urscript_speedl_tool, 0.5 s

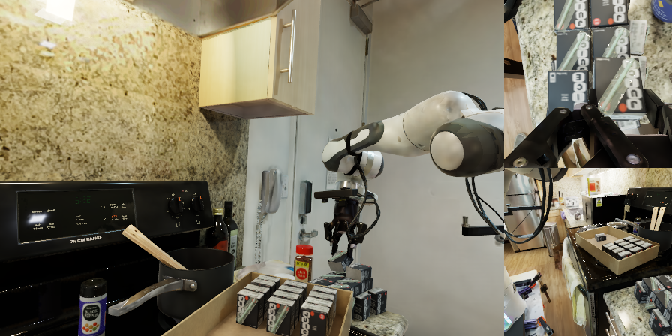R 285 244 925, -16 92 -35, -66 17 73, 48. Camera 325, 0 0 100, 100 -5 0

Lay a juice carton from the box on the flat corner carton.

speedl(in_tool([0.001, 0.001, -0.001, 0.00, 0.00, 0.00]), a=5)
rq_move(70)
